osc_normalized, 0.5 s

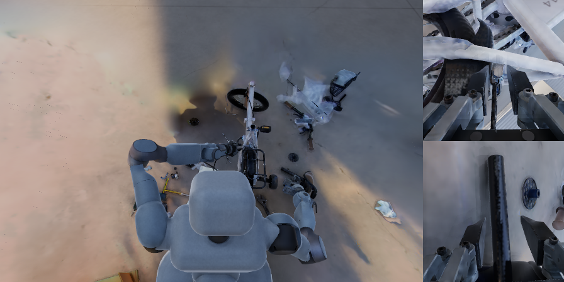R 484 -540 64, 76 -15 -63, 58 -27 77, 39. L 566 -163 331, 46 -66 -59, 77 -5 64, 19. Camera -134 27 1565, 51 0 -86, 0 -100 1

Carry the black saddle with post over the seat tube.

[0.007, -0.147, -0.062, -0.119, 0.065, -0.162, 0.24, 0.000, 0.000, 0.000, 0.000, 0.000, 0.000, 0.62]
